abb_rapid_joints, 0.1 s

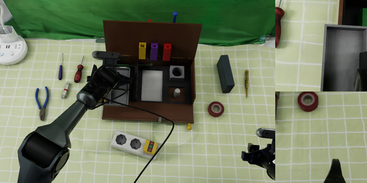R joints -16 55 -37 16 42 -24, 249 -328 176, 57 1 -82, 1 -100 -1, 47. L joints -27 118 -96 19 50 -36, 475 134 104, 45 3 -89, 4 -100 -2, 11. Camera 11 9 1027, 42 3 -91, 7 -100 0
T_ROB_R: MoveAbsJ [-15.8,55.2,-37.3,15.6,42.5,-23.6], vmax, fine, tool0;
T_ROB_R: g_MoveTo 47.3;
T_ROB_L: MoveAbsJ [-27.1,117.7,-95.5,18.6,49.6,-35.6], vmax, fine, tool0;
T_ROB_L: g_MoveTo 10.9;

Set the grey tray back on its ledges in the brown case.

T_ROB_R: MoveAbsJ [-15.7,55.8,-37.3,15.4,42.4,-23.5], vmax, fine, tool0;
T_ROB_R: g_MoveTo 48.5;
T_ROB_L: MoveAbsJ [-27.0,121.8,-104.9,16.8,53.1,-33.1], vmax, fine, tool0;
T_ROB_L: g_MoveTo 0.0;
